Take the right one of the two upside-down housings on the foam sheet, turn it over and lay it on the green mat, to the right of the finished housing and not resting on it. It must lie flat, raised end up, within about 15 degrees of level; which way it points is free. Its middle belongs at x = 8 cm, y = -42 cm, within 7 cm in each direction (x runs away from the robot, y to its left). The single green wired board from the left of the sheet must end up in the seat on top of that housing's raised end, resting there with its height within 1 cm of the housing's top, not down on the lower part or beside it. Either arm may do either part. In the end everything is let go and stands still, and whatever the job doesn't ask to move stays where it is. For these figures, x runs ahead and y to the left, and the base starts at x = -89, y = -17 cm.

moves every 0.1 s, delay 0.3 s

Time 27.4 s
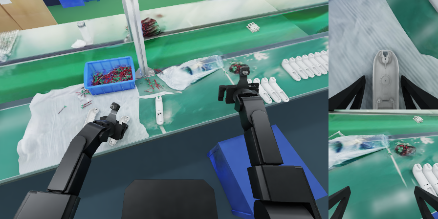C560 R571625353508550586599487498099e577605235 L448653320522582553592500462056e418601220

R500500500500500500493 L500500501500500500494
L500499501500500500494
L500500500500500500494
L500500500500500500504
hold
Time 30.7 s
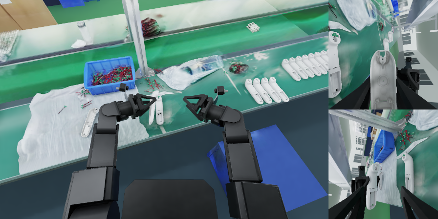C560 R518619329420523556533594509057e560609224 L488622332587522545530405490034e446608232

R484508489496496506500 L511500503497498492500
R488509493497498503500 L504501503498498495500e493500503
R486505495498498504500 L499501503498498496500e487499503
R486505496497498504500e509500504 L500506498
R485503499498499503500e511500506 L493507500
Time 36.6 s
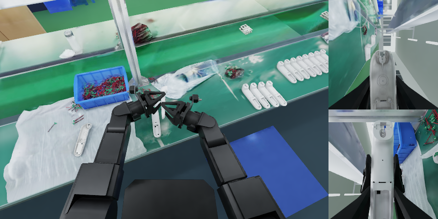C560 R497620323412501547501600500034e565610227 L500620334588500548500400499037e446609235

hold
L497501499
L494501499
L483502499500500501500
L474502498500500502500
R499501500500500498490e510499504 L465504495501500506500
R500503500500500496490e512499504 L462504491502500508500
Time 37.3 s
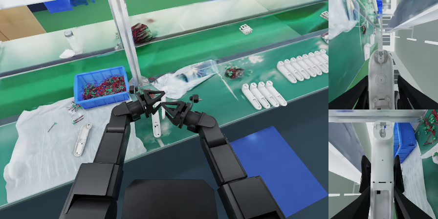C560 R497621323412501547501600500034e565610227 L499620334588499547499400499046e445609235

R501502498501498496490 L471502492502500507500
R502502500501500494490 L472506487502501509500
R501504500501500491490 L471506483502502511500
R503503500502500490490 L466507483502501512500
R504505500502500488490 L464506483503501513500
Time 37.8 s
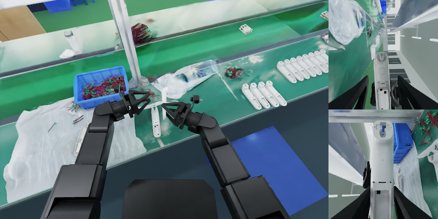C560 R497622322412505547505600499034e568609228 L485620333589506546509400496046e435607233

R504506500502500487490 L466506482503502513500
R503504500502499488490 L466506482503502513500
R504504500502499487490 L465507482503502514500
R504505500502500486490 L466507481503503514500
R504503501503500487490 L466506482503502513500
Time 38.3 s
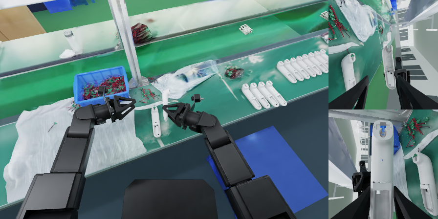C560 R499626322414521547524597500034e571609228 L469623326587522544528405491046e423604227

R503503501503499488490 L465506482502502513500
R504504502502499487490 L465507481502502514500
R504503503503500487490 L466507482503502514500
R503501503503500487490 L465506483502502513500
R503503502503499487490 L465507483502502514500
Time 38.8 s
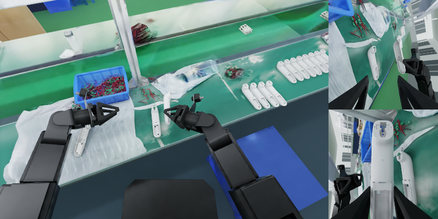C560 R501631320421540546546589500034e574608229 L452625319582539542549414484046e411598221

R503502503503499488490 L465507485502502514500
R504504503503499487490 L465508487500503513500
R503504502503499486490 L464510490499503513500
R503503501502499487490 L461512492499502513500
R503502502502499488490 L459515493497502513500
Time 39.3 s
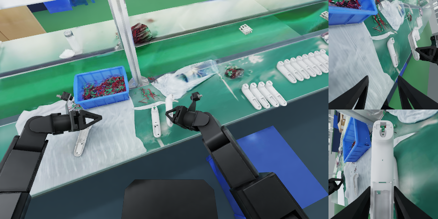C560 R504635321432557547565576501034e576608232 L436627313573555541566429477046e401591216

R504503503503499487490 L459516495496502513500
R504504503503499487490 L459516497496502513500
R503504502503499487490 L460513501497502513500
R503504502503499487490 L461513501497503513500
R503504502502499487490 L461514500497503512500
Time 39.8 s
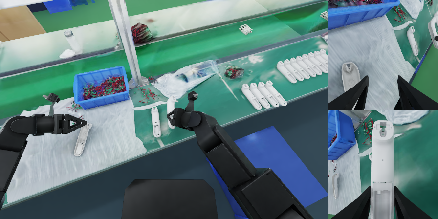C560 R506639320447571547581559502034e577607236 L418632310561570536579445473046e393584217

R504505502502499487490 L460514500497502512500
R504506503502499487490 L460514499496502513500
R504508502502499486490 L461513498496502513500
R505510502502500485490 L461513500497502513500
R504511501501500486490 L460514501497503513500
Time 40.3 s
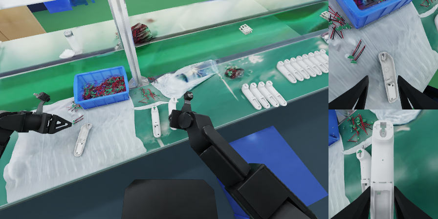C560 R508641320463580548592540504034e576607240 L400637311546584530588464468046e386577223

R503510501501499487490 L465513501497502511500
R502511502501499486490 L467516506497501511500
R501512502501499486490 L470519508498502512500
R498510502501499490490 L480515507498501507500
R498511502501499493490 L488514506498501505500
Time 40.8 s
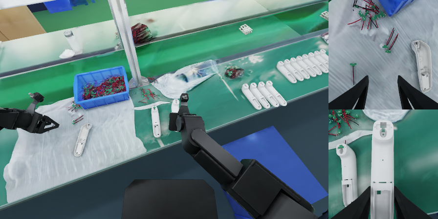C560 R512645319482585549598519504034e575606245 L384641313529592526591481464046e383572230

R500512502501499494490 L490515508499501506500
R500512502501500494490 L495514510499501504500
R499507503501500496490 L500511505
R497506504 L504512502498500500500
R498507505 L506514501
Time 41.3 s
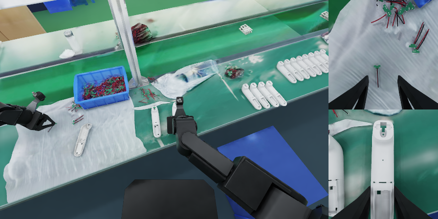C560 R514651319496587549600502505034e573605248 L372647319514596525591497460046e382570240

R498509504 L508513503499500500500
R498509502 L508511503
R498508501 L509510500
R498509501 L509509500
R497508501 L509509500
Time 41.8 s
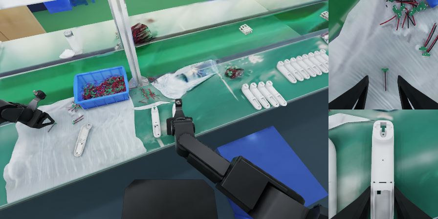C560 R514654319498587550600499506034e572605248 L370648321511596525592500460046e383569244

R498506501 L509509499
R499504501 L507507499
R499504502 L503503499
R499504501 L500502499
R499504501
